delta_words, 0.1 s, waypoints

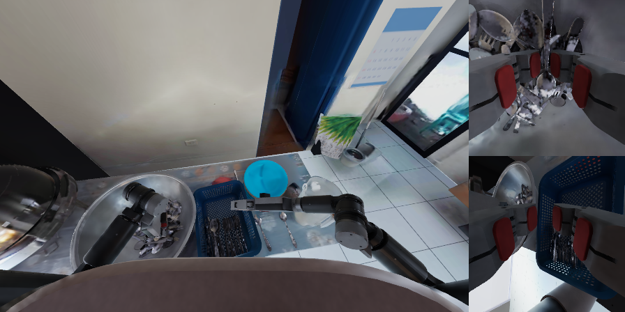R 5 679 274, -73 64 25, 69 70 19, 31. L -361 868 229, -10 99 0, 19 2 -98, 23. Base. Head 0 50. Camera 936, 0 77 63, 100 0 0

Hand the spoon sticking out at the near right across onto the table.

R near 1 tipaway 0 open 4 L right 2 down 3 near 4 tipaway 1 tipleft 1 close 2 B500500501
